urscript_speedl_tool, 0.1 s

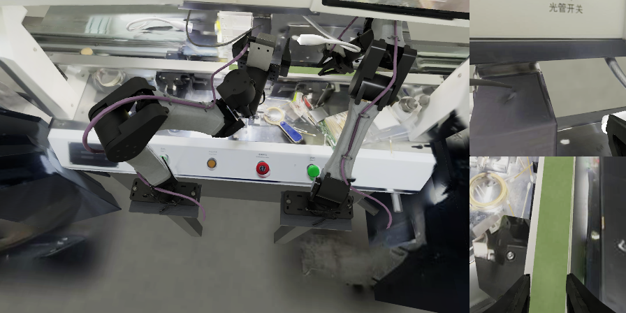R 288 703 619, -64 76 3, -1 -5 100, 26. L 83 491 526, 32 -25 91, 95 1 -33, 90. Camera 826, 0 92 40, 100 0 0

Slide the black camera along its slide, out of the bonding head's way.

speedl(in_tool([0.000, 0.000, 0.000, 0.00, 0.00, 0.00]), a=5) # right
rq_move(255) # right
speedl(in_tool([0.000, 0.000, 0.000, 0.00, 0.00, 0.00]), a=5) # left
rq_move(0) # left
